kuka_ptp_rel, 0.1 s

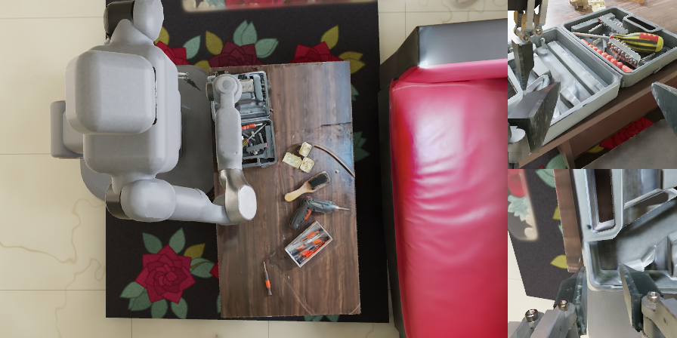R joints -21 81 -68 91 134 -5 65, 158 166 73, -14 25 -96, 8 -96 -26, 28. L joints 54 -43 95 -94 -3 -35 -80, 66 101 115, 78 -48 -41, -52 -85 0, 72. Camera 327 -140 1992, -3 0 -100, 100 -1 -3

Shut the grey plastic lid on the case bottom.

R: PTP_REL {A1 -0.14, A2 0.28, A3 0.01, A4 -0.33, A5 0.07, A6 -0.07, A7 -0.08}
R: GRIP(28.1)
L: GRIP(71.3)
